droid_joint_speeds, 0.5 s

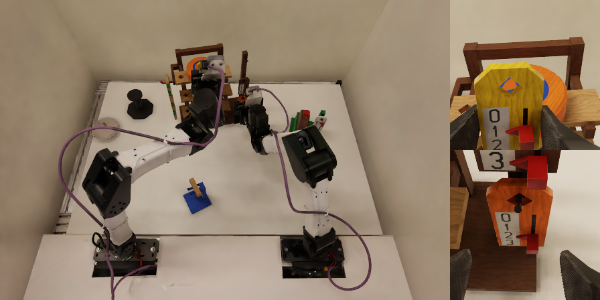R joints 25 123 66 45 12 2, 537 -93 102, 95 22 -20, 23 -97 0, 60. L joints -46 103 83 36 -55 17, 448 49 378, 97 17 16, 18 -98 -7, 40. Camera -166 -8 964, 50 -1 -86, 0 -100 1

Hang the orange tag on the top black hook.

[-0.01, 0.12, 0.15, 0.00, 0.00, -0.01, 0.27, 0.00, 0.00, 0.00, 0.00, 0.00, 0.00, 0.54]
